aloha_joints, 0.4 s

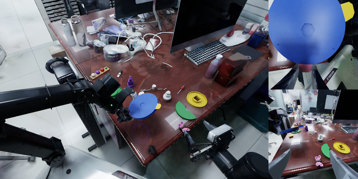R joints -4 39 15 16 -48 -8, 254 -189 172, 70 70 -12, 71 -71 2, 88. L joints -34 72 55 -37 18 -7, 241 73 119, 25 -56 -79, -58 -74 35, 29. Camera -43 -61 654, 61 24 -75, 36 -93 0
[-0.588, 1.263, 0.953, -0.645, 0.318, -0.114, 0.33, -0.073, 0.684, 0.266, 0.271, -0.841, -0.142, 1.00]

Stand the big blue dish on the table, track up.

[-0.549, 1.025, 0.627, -0.019, 0.664, -0.922, 0.00, 0.225, 1.163, 0.584, 0.405, -1.068, -0.308, 1.00]
